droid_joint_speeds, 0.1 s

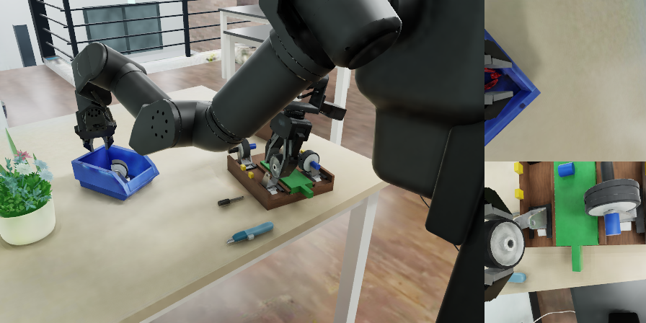R joints -80 -15 96 -110 65 -62 44, 257 71 114, 7 27 -96, -98 22 -1, 56. L joints -44 17 -5 -66 -21 64 -44, 641 347 105, 55 -15 -82, -27 -96 0, 29. Camera -322 627 551, 69 -54 -47, -62 -79 0

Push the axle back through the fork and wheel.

[0.00, 0.00, 0.00, 0.00, 0.00, 0.00, 0.00, 0.86, 0.35, 0.09, -0.07, -0.94, -0.11, 0.59, -0.22, 0.72]
